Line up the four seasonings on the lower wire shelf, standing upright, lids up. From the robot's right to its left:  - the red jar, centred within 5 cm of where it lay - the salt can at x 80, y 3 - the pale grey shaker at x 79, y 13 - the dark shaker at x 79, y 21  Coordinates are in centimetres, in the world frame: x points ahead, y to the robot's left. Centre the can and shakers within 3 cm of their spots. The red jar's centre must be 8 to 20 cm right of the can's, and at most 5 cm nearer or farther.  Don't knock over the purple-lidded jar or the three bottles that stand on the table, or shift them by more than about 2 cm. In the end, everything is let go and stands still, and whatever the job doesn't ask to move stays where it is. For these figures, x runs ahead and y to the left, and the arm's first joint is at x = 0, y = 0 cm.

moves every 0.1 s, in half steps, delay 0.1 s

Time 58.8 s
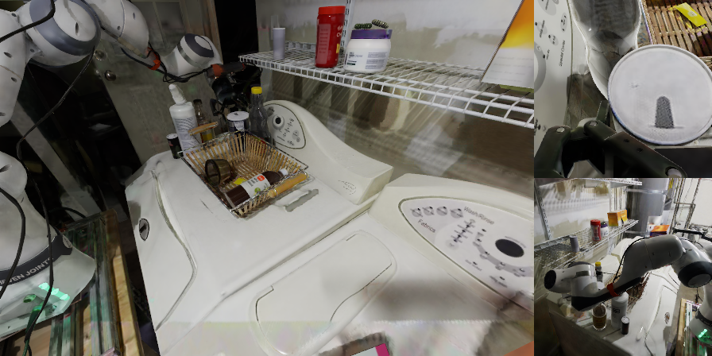C538 R469588442536571440414501450088e386508384

R510502481
R510504481
R510502481
R508498482
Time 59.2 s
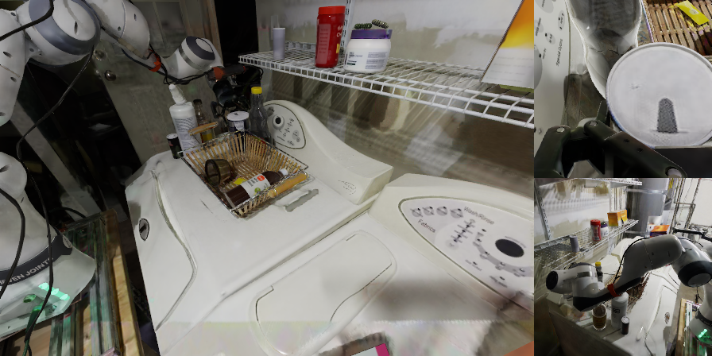C538 R469591441536572440414501450088e386508384

R507492484
R506490487
R506488487
R506488487
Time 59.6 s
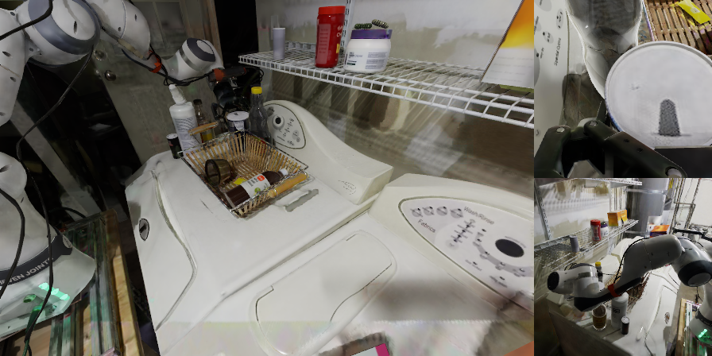C538 R469591441536572440414501450088e387508383

R506488487
R506488487501500497460
R506488487501500497460
R505490488499500498460
R503490489499500498460
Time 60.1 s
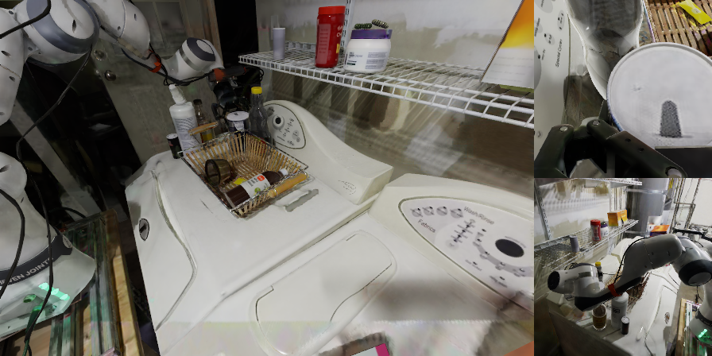C538 R470591440536572441414502450086e386507383

R503490489499500498460
R503490489499500498460
R503490489
R503490489
R503490489
R503490489
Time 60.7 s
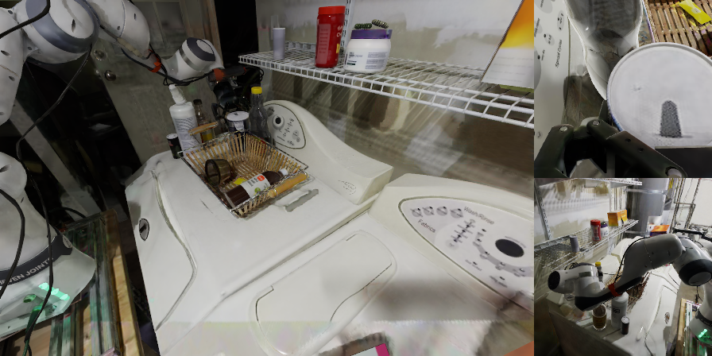C538 R470591440536572441413502450086e386507383

R502490492
R503490494
R503490498
R503490498
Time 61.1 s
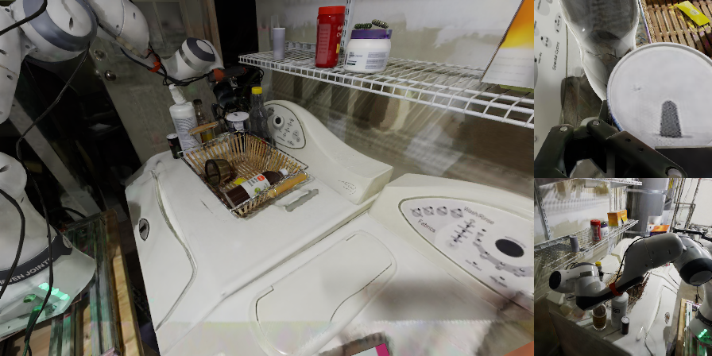C538 R470591439536572440413502450086e386506383

R504490500
R503490501
R503490501
R503490501
R503490501
R503490501
R500460507
R496430514
R487388529
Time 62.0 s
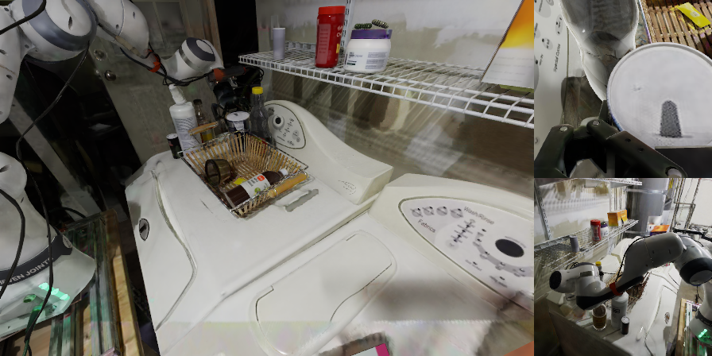C538 R470587439537572441414503450086e386505382

R477356541498498501490
R472338551498482504490
R470336556498466504490
R470340552496454505490
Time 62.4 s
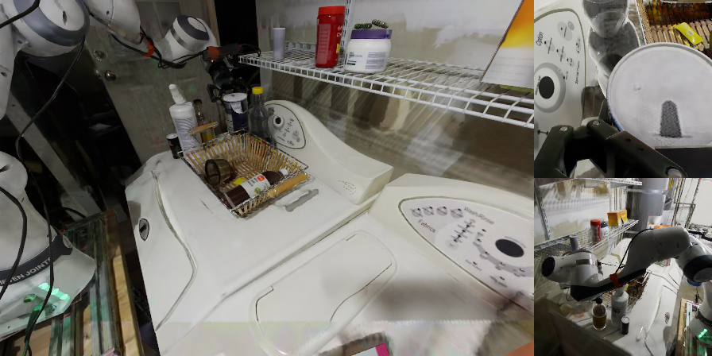C538 R469568445542572444417505444086e384502380

R468342544495450503490
R470342536495448503490
R473344529496448505490
R478346522496448505490
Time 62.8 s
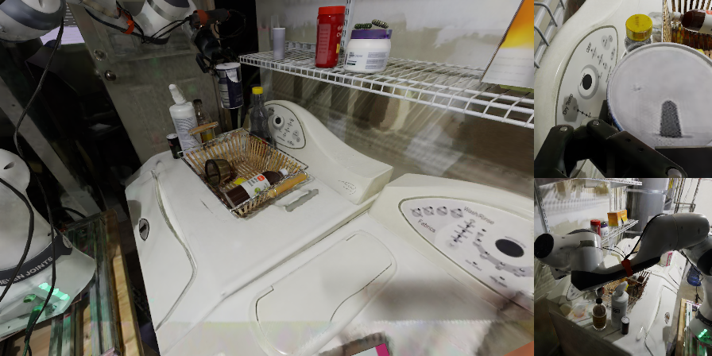C538 R465544452554571455433504426086e379493374

R482346517498450504490
R490346506498450504490
R495348499498452504490
R510356478498454504490
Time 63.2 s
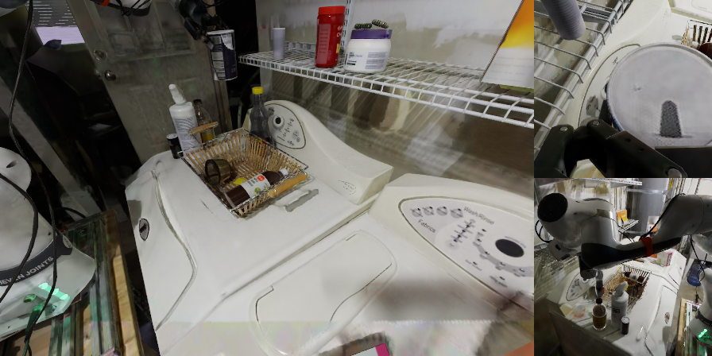C538 R464520452562571467451503413086e377485364

R525362463498454504490
R541396451498460501490
R556428445498466501490
R563454445498470501490
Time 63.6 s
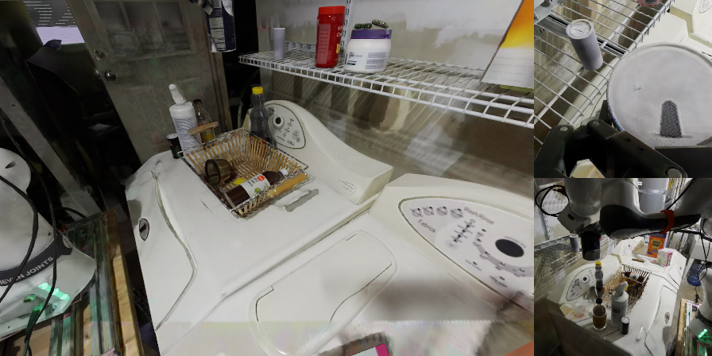C538 R469501445567571479467503406086e376477352

R549478465498476501490
R556492472498476501490
R563500477498476501490
R577502476498476501490
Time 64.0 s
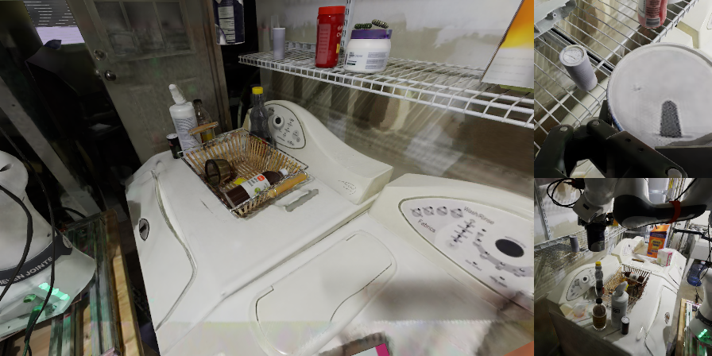C538 R477499438568571485476502403086e376474343

R565500481500480500490
R571502487500480500490
R573504495501480502490
R584508498503478501490
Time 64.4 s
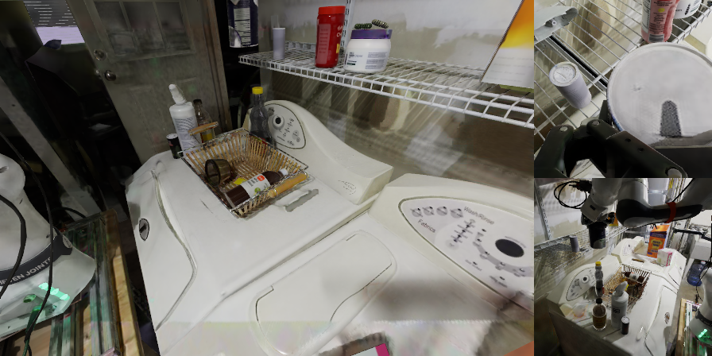C538 R488501432570571488483501401086e378473339

R569506504504482502490
R573508511504484502490
R578508519502484503490
R590510529503482501490
